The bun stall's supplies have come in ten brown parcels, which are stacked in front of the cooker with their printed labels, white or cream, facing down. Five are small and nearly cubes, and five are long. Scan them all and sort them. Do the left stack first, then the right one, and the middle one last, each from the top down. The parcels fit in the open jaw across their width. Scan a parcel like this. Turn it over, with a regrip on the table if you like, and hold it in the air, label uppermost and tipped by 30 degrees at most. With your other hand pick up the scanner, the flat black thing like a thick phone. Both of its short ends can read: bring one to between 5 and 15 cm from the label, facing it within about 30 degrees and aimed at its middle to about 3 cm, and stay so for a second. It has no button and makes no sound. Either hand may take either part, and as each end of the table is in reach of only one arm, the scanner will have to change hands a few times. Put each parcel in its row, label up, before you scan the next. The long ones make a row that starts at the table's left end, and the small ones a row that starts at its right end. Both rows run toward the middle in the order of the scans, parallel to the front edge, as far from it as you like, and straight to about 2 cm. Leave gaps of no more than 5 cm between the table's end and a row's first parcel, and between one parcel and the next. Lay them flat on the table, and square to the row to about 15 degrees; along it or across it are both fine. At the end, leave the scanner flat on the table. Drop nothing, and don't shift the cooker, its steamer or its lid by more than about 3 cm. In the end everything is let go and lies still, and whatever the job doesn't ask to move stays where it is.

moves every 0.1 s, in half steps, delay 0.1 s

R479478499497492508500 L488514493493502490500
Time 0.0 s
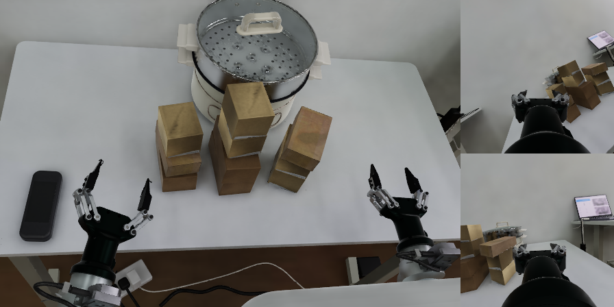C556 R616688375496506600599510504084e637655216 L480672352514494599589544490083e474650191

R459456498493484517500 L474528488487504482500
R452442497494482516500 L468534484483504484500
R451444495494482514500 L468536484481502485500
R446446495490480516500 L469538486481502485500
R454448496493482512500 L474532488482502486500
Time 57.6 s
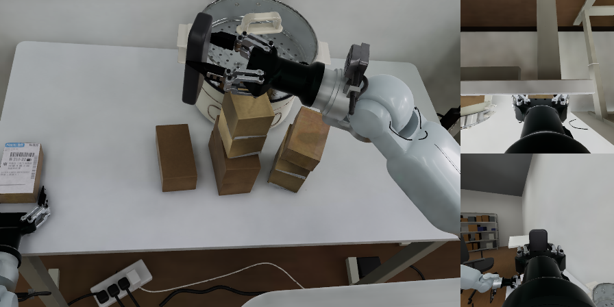C556 R503620376403499525525500597062e641654304 L420728369491527596400500490083e437649227

L497460499
L500428491
L503402492
L509396491
L511388495
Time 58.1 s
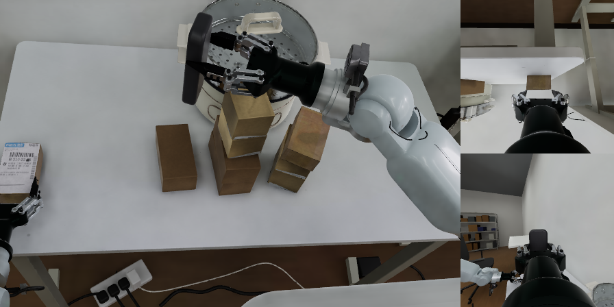C556 R503620376403499525525500597062e641654304 L418714367489526596401499489083e431640222

L511388495
L511390495
L511390495
L512390497
L510390497
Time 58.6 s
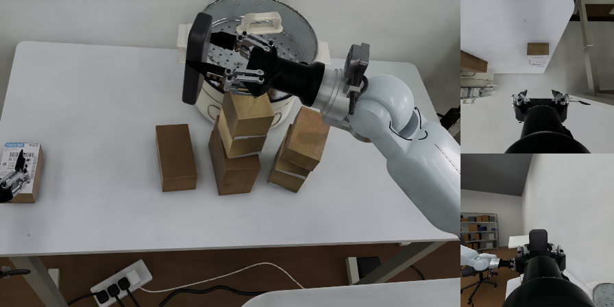C556 R503620376403499525525500597062e641654304 L418686366490526596401500489083e421620217

L508434498
L506480499
L502506495
L501504497e505506496
hold
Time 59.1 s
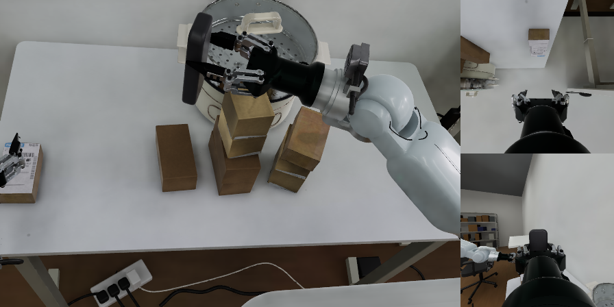C556 R503620376403499525525500597062e641654304 L419674366490526596400499490083e419612214

hold
hold
L504504498499500498500e502504499
L505516496498500492500e503506496
L508532489495498485500e505512496
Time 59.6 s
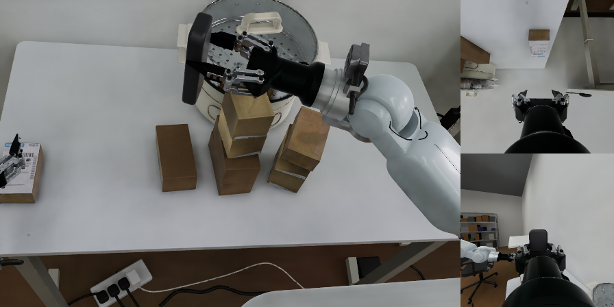C556 R503620376403499525525500597062e641654304 L419675366490526596400500490083e420612214

L509548482490496480500e508516494
L519560480490496474500e510520493
L526568476489496468500e513526494
L536578474488496461500e514530493
L549580472488496457500e517534494
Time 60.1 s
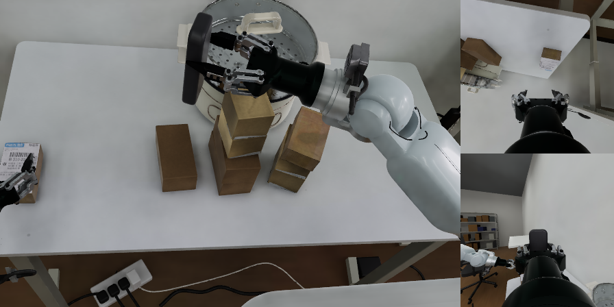C556 R503620376403499525525500597062e641654304 L426689361496536593404524487083e422617213

L564582471489496450500e520538495
L576576474489494445500e521542497
L589572477491494440500e523544498
L603560483494496436500e525548501
L609550487494494432500e528550502
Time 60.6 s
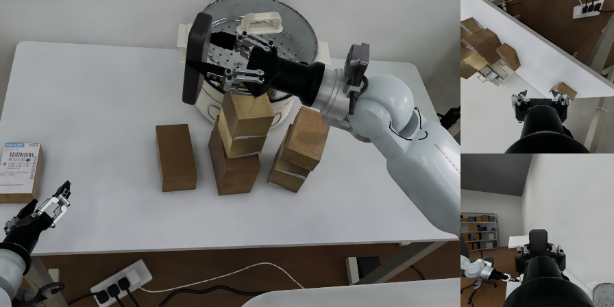C556 R503620376403499525525500597062e641654304 L445707355512542590428566479083e427627212

L615534493496494428500e529552506
L618518501500492427500e531552509
L613506508502490426500e531554514
L609494514504490425500e533554517
L597486517506488426500e535554521
